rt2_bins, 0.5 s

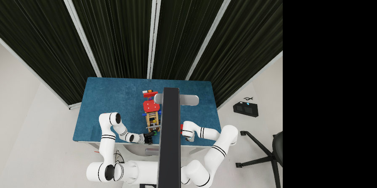R 312 -257 91, 47 59 -66, 3 -76 -65, 36, tips -9 73 133, -8 131 139, -15 90 84, -33 89 79, -52 94 76. L 290 -53 63, 44 -90 -2, -4 0 -100, 19, tips -7 72 134, -5 115 141, 5 84 86, 23 85 82, 42 91 79. Camera -11 51 1268, 48 1 -88, 4 -100 1

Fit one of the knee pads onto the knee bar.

0 153 151 168 189 116 161 255 128 128 128 128 128 128 128 128 128 128 128 128 128 128 128 128 128 128 128 128 128 255 128 128 128 128 128 128 128 128 128 128 128 128 128 128 128
